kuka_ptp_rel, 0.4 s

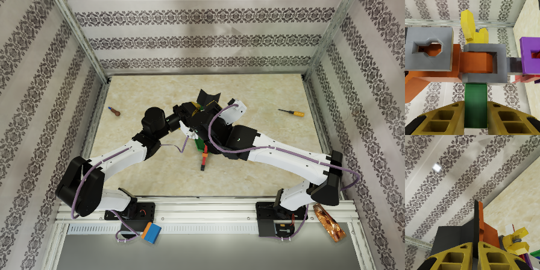R joints 66 83 81 -34 62 82, 278 -39 355, 96 0 -28, -22 -64 -73, 5. L joints -30 77 41 35 20 89, 325 28 280, 60 -80 -4, -5 1 -100, 19. Camera -173 -11 966, 49 2 -87, 0 -100 -2

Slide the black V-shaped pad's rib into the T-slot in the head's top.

R: PTP_REL {A1 -1.23, A2 -0.04, A3 -0.54, A4 1.71, A5 -1.03, A6 -1.39}
R: GRIP(0.0)
L: GRIP(0.0)
